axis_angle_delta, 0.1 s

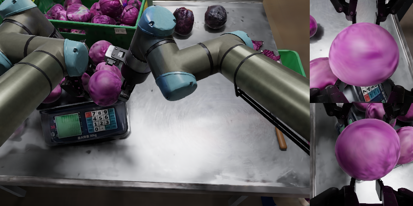R 435 156 249, 7 38 -92, 98 -18 0, 38. L 455 264 246, -6 -38 -92, -99 15 0, 71. Camera -6 15 859, 55 6 -83, 6 -100 -3

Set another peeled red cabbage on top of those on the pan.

right position: 0.7 1.6 0.8; rotation: 0.81 0.19 -0.56 0.7; gripper: 3.8
left position: 0.7 1.1 0.7; rotation: -0.74 0.08 -0.67 1.0; gripper: 7.0
